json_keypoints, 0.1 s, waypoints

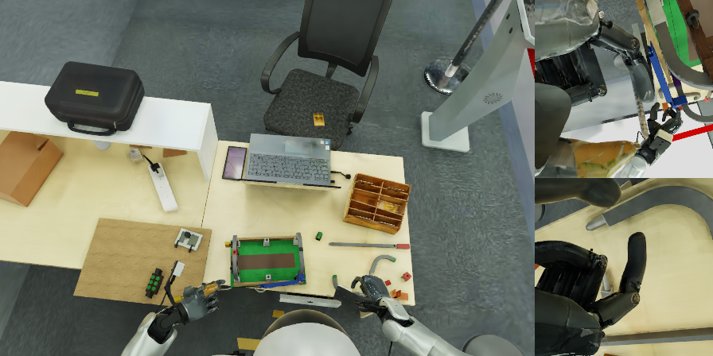R 304 -257 41, 0 37 -93, 100 2 0, 25, tips 27 110 125, 18 141 135, 2 107 74, -19 110 78, -39 109 74. L 284 192 177, 24 -85 47, -34 38 86, 36, tips 55 -109 117, 59 -152 130, 28 -105 68, 7 -114 72, -12 -119 68. Camera 74 43 1320, 46 1 -89, 5 -100 1
{"right": {"points": [304.5, -301.3, 152.1, 281.5, -257.1, 40.7, 326.4, -256.3, 40.7], "thumb": [27.4, 110.1, 125.3], "index": [18.1, 141.2, 134.7], "middle": [2.0, 107.1, 74.0], "ring": [-19.5, 110.0, 77.8], "little": [-39.5, 108.6, 74.2]}, "left": {"points": [255.6, 294.1, 120.0, 274.6, 203.0, 200.9, 294.0, 181.6, 152.6], "thumb": [55.2, -109.0, 116.8], "index": [59.5, -152.0, 129.5], "middle": [28.4, -105.2, 67.6], "ring": [7.3, -114.3, 72.0], "little": [-12.4, -119.5, 68.2]}}

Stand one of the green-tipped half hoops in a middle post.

{"right": {"points": [303.9, -299.4, 148.6, 278.9, -255.2, 37.2, 327.9, -254.3, 37.3], "thumb": [27.5, 110.6, 125.0], "index": [18.0, 140.2, 134.4], "ring": [-19.5, 110.0, 77.7]}, "left": {"points": [255.4, 292.9, 120.5, 273.9, 202.9, 203.3, 294.7, 179.8, 151.6], "thumb": [55.2, -109.6, 116.4], "index": [59.2, -151.1, 129.5], "ring": [7.3, -114.3, 71.9]}}
